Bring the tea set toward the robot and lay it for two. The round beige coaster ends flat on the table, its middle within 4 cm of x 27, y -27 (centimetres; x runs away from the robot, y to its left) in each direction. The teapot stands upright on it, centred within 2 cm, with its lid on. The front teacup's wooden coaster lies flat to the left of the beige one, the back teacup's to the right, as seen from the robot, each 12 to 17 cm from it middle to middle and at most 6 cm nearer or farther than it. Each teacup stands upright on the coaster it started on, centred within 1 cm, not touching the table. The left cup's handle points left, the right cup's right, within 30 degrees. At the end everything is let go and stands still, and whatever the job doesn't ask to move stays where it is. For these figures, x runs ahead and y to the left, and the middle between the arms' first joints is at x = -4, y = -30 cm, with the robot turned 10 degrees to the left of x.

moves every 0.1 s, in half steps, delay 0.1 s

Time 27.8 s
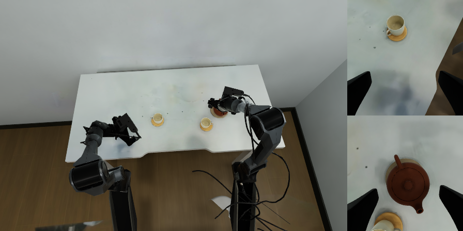C563 R566746392513590541595500470099 L447732350546582534559501419100

R504556516
R503548512
R501530508
R502520504
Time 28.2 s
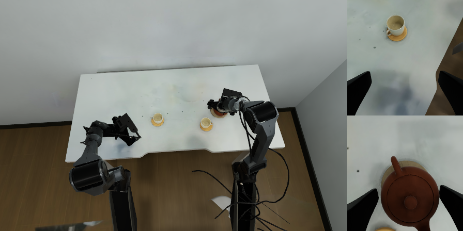C563 R567755395512590541595501470099 L447732350546582534559501419100

R502510500
R500506500
R500504498500504502491
R500504498500504502491
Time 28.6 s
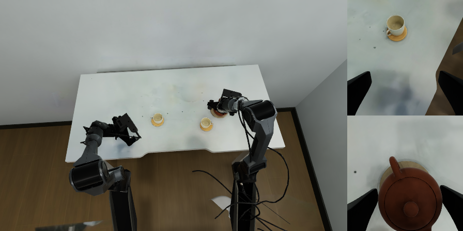C563 R567756396512590541595501470097 L447732350546582534559501419100

R500504498500502502483
R500504496498502500488
R500504496498502500491
R500504496498502500491
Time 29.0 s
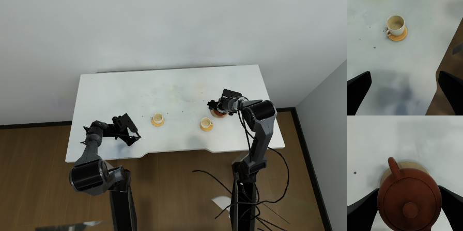C563 R567756396512590541595501470088 L447732350546582534559501419100

R498498496498502502491
R500490496
R490480499500498500490
R480470502
R455462510502492500490
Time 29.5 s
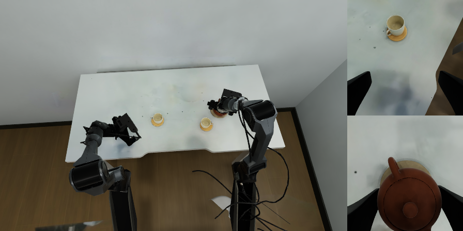C563 R566756395512591540595501469088 L447732350546582534559501419100

R432454519502488500490
R403456530504480500490
R383466535504478500490
R371478534502474500490
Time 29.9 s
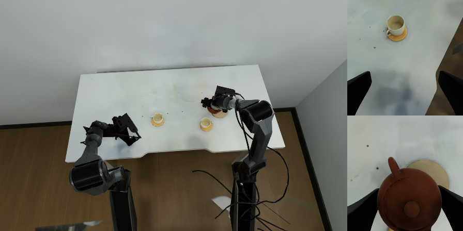C563 R555752398508591541597502476088 L447732350546582534559501419100

R369486533502474498490
R367486533502474498490
R367484533502474498490
R367482533502474498490
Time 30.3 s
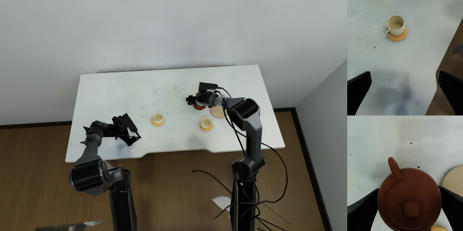C563 R533752404503591542599502490088 L447732350546582534559501419100

R367482531500474498490
R367480531500474498490
R367480529502474500490
R371480528502474500490
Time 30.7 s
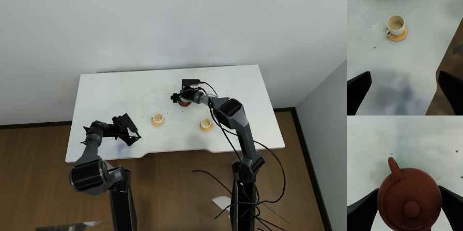C563 R511753409498591541600501503088 L447732350546582534559501419100

R373480528502474500490
R390484524502476500490
R409488517502480500490
R441496509502486500490
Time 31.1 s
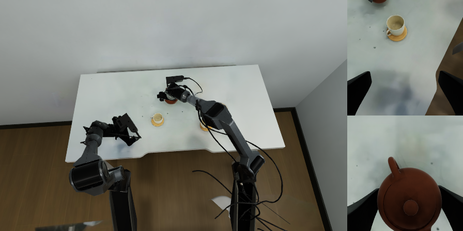C563 R492754414493591540599501516088 L447732350546582534559501419100

R461500507502490500490
R478502505
R484500504
R490498501
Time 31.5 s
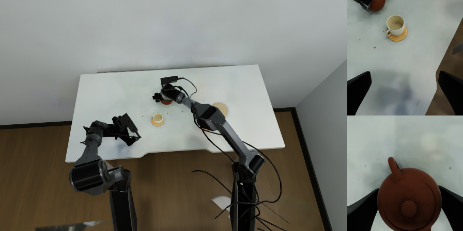C563 R486758415492591540598500520088 L447732350546582534559501419100

R490502501
R490506501
R492508499
R494508499
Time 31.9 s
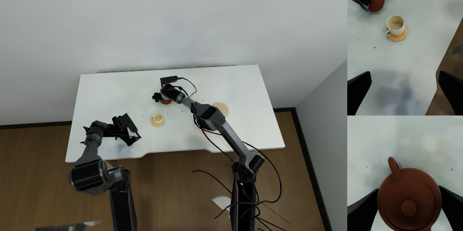C563 R486758416491591540598501520088 L447732350546582534559501419100

R496510497
R496510497
R498508496
R497506494500498498514
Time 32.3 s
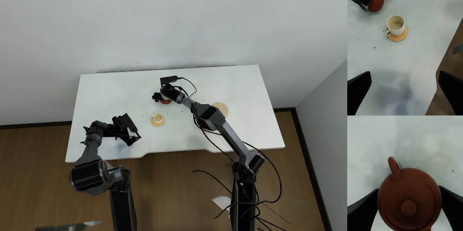C563 R485758416490591541598501521088 L447732350546582534559501419100

R497506494500498498513
R497506494500498498509
R498498496
R496494499
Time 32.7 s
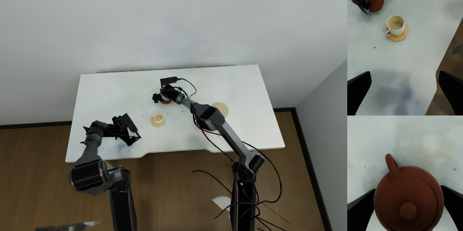C563 R486760416491591540598500521099 L447732350546582534559501419100

R496492499
R496492499
R498492500
R498492502
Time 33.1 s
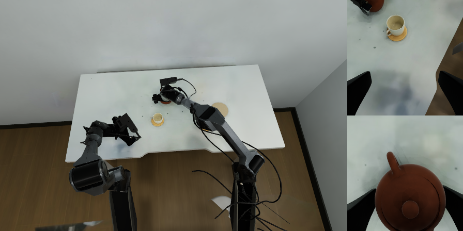C563 R485761415491591540598500522099 L447732350546582534559501419100

R498492502
R500494502
R500494502
R498494502
R498496502
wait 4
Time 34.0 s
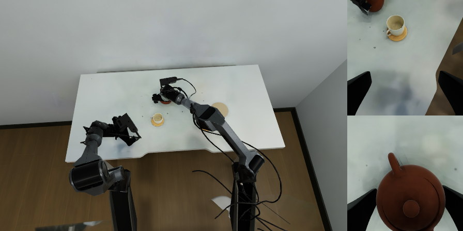C563 R485760415491591541598500522099 L447732350546582534559501419100

hold
R502494498
R503486494
R506462485
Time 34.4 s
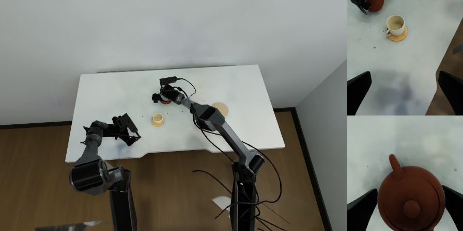C563 R485759416490591541598500522099 L447732350546582534559501419100

R507440477
R520428469496506499500
R534424465494512499500
R572444467490528501500
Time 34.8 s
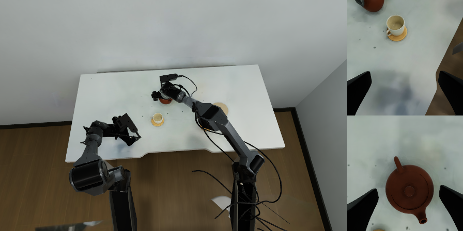C563 R486749413490590541598501521099 L447732350546582534559501419100

R601464469486544504500
R636490473483560506500
R657506484483572508500
R668516487485578508495
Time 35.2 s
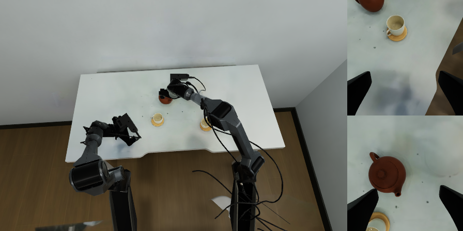C563 R501741407498593536600503497099 L447732350546582534559501419100

R668522487485580510495
R663526484487582510495
R663528482487582510500
R661532480487582510500
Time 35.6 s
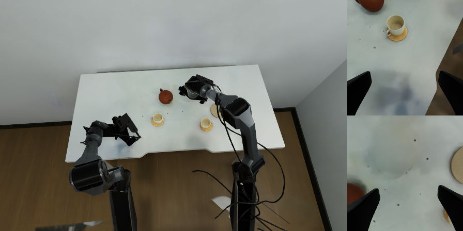C563 R529743405509596528588505453094 L447732350546582534559501419100

R660534478487582510500
R659540478489580507500
R656544476489580507500
R638548479491572505495
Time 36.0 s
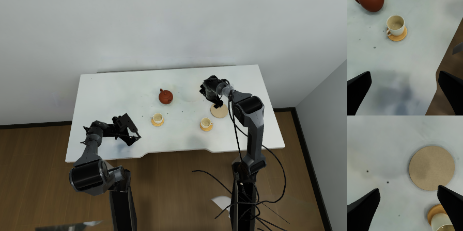C563 R555748403516597516558504418093 L447732350546582534559501419100

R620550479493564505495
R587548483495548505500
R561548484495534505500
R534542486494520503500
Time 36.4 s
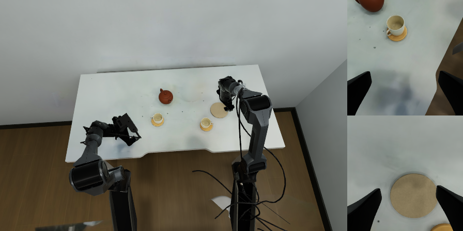C563 R574753402518598509528504404089 L447732350546582534559501419100

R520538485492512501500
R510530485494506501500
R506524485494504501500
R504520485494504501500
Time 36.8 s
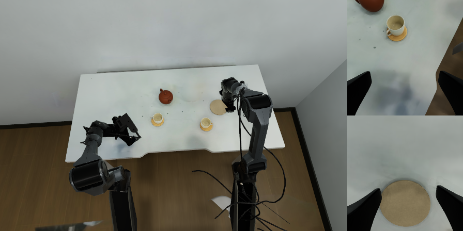C563 R577756402518598508522504403089 L447732350546582534559501419100

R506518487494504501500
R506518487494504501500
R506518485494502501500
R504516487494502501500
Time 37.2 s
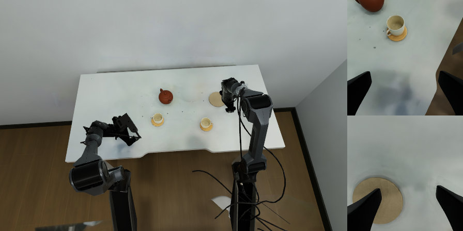C563 R577757402518598508522504402089 L447732350546582534559501419100

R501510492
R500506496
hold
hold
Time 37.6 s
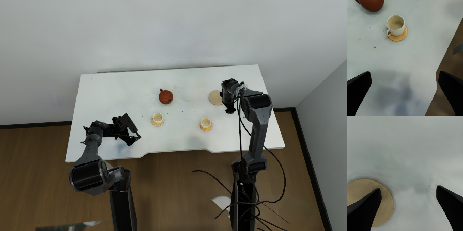C563 R577758401517598506521502402089 L447732350546582534559501419100

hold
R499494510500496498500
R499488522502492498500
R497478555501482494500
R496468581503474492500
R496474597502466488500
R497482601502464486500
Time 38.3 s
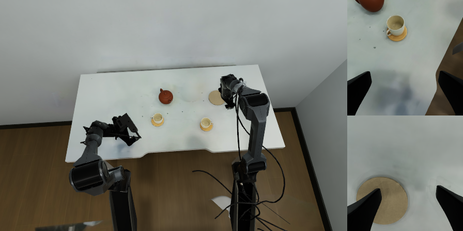C563 R576756410518598509528503404089 L447732350546582534559501419100

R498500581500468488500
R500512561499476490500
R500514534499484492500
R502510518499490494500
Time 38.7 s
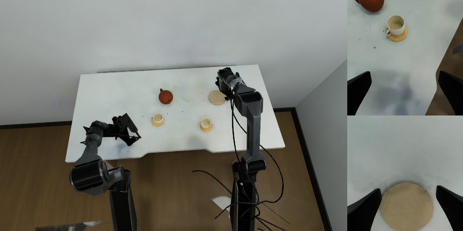C563 R575757422521597513542503409089 L447732350546582534559501419100

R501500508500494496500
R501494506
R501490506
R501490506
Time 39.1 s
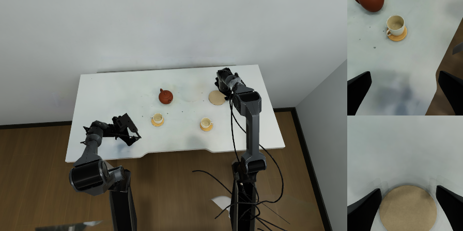C563 R576760424521597512544502410089 L447732350546582534559501419100

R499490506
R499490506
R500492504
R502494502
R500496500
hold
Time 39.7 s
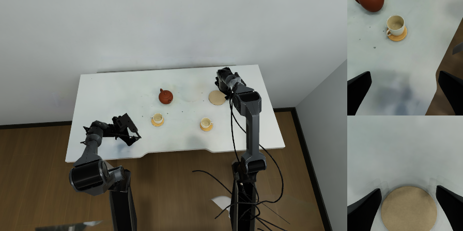C563 R576759424522597513545501411089 L447732350546582534559501419100

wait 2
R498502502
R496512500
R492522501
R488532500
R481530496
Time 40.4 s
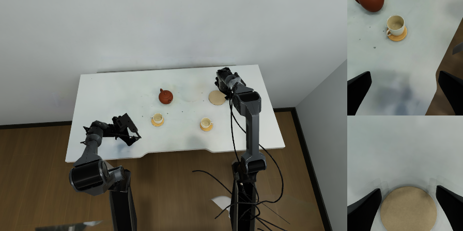C563 R576760424523597512546500411089 L447732350546582534559501419100

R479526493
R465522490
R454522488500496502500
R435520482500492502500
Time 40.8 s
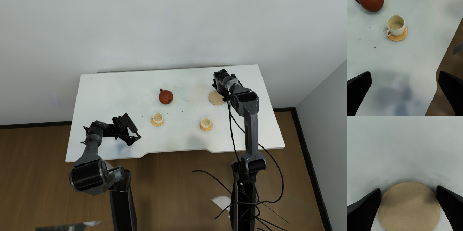C563 R573762423523597512546500411089 L447732350546582534559501419100

R421518478500486502500
R412520471500484502500
R407520467500484502500
R438520475500490502500
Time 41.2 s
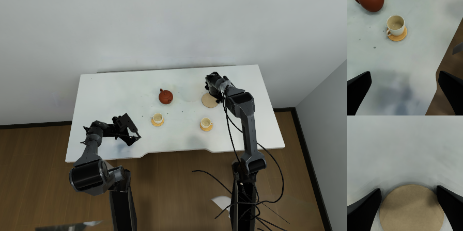C563 R562763420522596514552500415089 L447732350546582534559501419100

R438520472499490504500
R431522466499490504500
R444522471499492504500
R433520462499490504500
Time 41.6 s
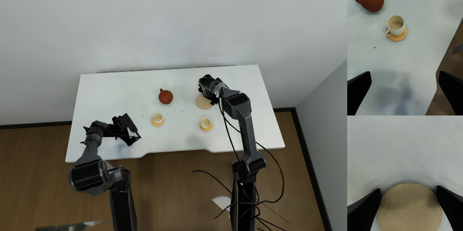C563 R552763417522596517560500420089 L447732350546582534559501419100

R426522457499488504500
R443522463499492504500
R436522456499490504500
R433522450497490504500
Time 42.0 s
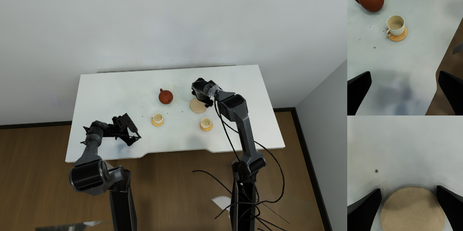C563 R543763413521596519566500425089 L447732350546582534559501419100

R446520456497494504500
R441520449497492504500
R438522441497490504500
R452522452497492504500
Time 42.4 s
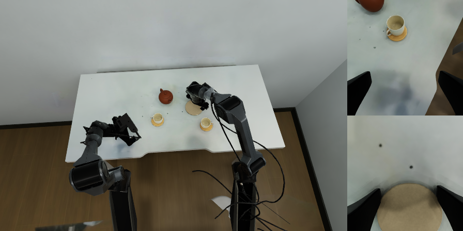C563 R534763407520596520571500429089 L447732350546582534559501419100

R449522444497490504500
R437526429499486506500
R448526438497490504500
R440522425499488506500
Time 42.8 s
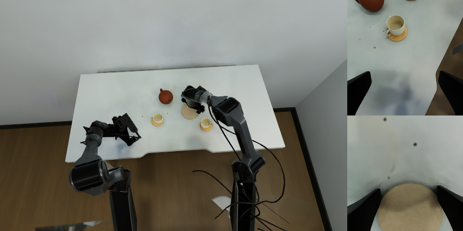C563 R529763402518596521575500434089 L447732350546582534559501419100

R432520408499484506500
R449516430497490504500
R462520440497492504500
R468522441497494504500
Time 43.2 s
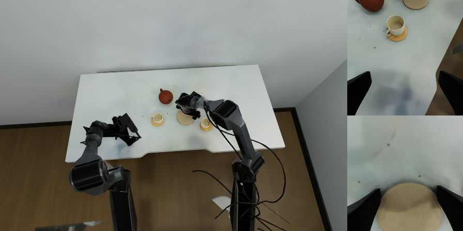C563 R521763392516596523581500441089 L447732350546582534559501419100

R470522441497494504500
R471524443496496502500
R478518452496498502500
R482518456497498504500
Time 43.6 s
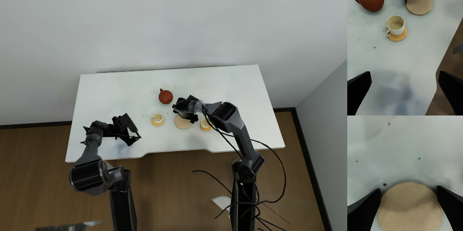C563 R517763386515596524584501445089 L447732350546582534559501419100

R490506467
R495492474497502504500
R500470484496504502500
R501448490
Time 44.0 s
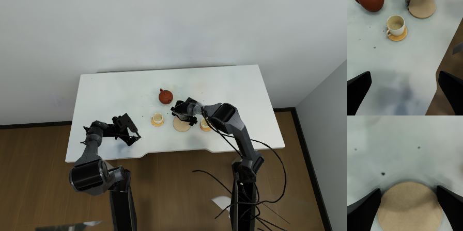C563 R515763382514596524585501447089 L447732350546582534559501419100

R503450494
R502460498
R500478498
R500490496
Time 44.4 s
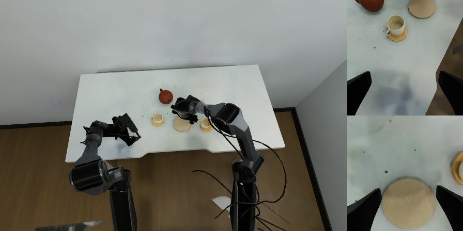C563 R515756382514596523584501446089 L447732350546582534559501419100

R500496496
R500498498
R500500500500500500500
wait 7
R495492505500494500500
R487484512500490502500
R470468530502472502500
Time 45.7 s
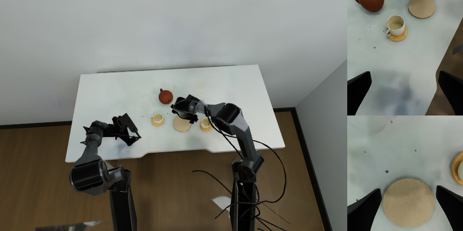C563 R515755382513596523585501447089 L447732350546582534559501419100

R455456546504458503500
R438450566506438501505
R427452576510428501505
R424462582512422497507
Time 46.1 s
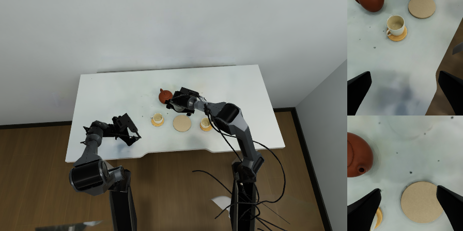C563 R505747390504595530596505471091 L447732350546582534559501419100

R422470582515420494500
R429482575517426494500
R434492569517434494500
R452502552513452494500
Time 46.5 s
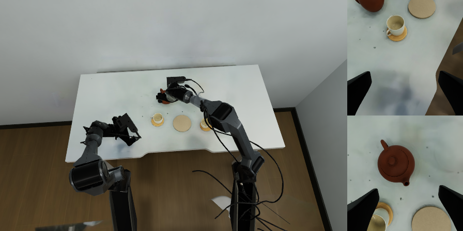C563 R492741403491592537599504515097 L447732350546582534559501419100

R465508539510466497500
R483510522504482500500
R491508511502492500500
R497504506
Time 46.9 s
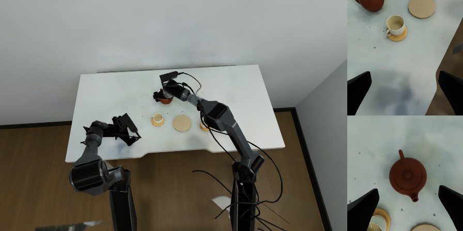C563 R488742409486591539594500534097 L447732350546582534559501419100

R497504506
R499504508
R499504508
R499504504
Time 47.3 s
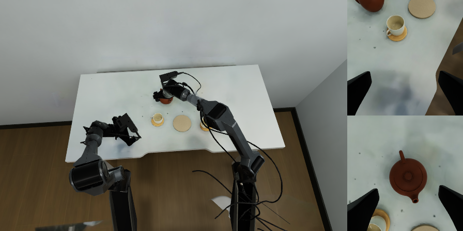C563 R487742409486591539594500534097 L447732350546582534559501419100

R499502504
hold
hold
hold
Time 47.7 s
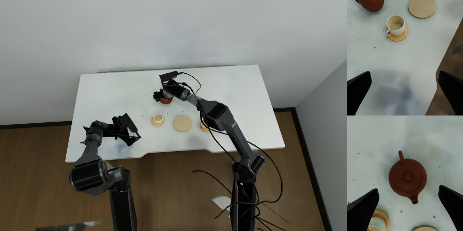C563 R487743409486591539594500534097 L447732350546582534559501419100

hold
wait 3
R498508502
R499516506
R496536515
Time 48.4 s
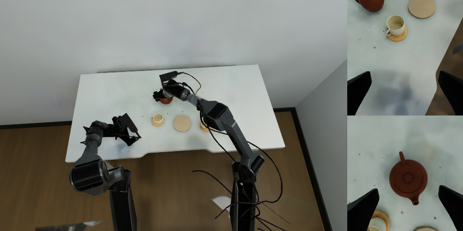C563 R487743410485591539594500534097 L447732350546582534559501419100

R495550521500500502500
R493560525
R493564525
R493554521
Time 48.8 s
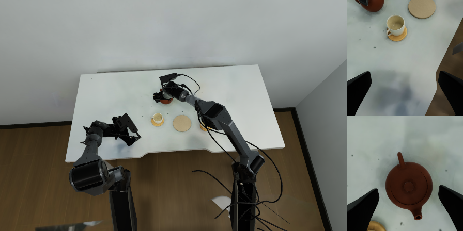C563 R486751413485591539594501534097 L447732350546582534559501419100

R494544517
R496526513
R497514506
R496504502
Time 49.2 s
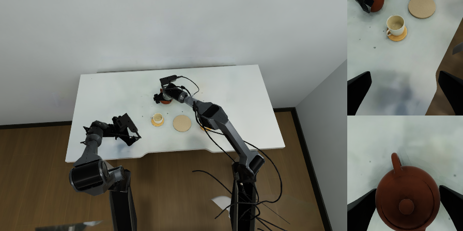C563 R486759416485591539594501534097 L447732350546582534559501419100

R498500502
R498500502500500502494
R500502500500500500494
R500502500500500500484
